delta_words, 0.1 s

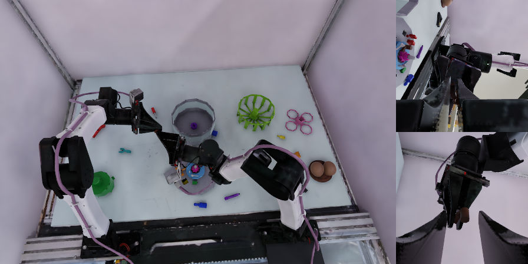R -139 728 392, -98 -9 20, 3 -95 -30, 36. L -150 728 435, 97 21 8, 21 -98 4, 5. Camera 923, -1 87 49, 100 1 0

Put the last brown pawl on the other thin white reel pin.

R right 1 up 2 tipaway 0 close 4 L tipaway 0 close 5
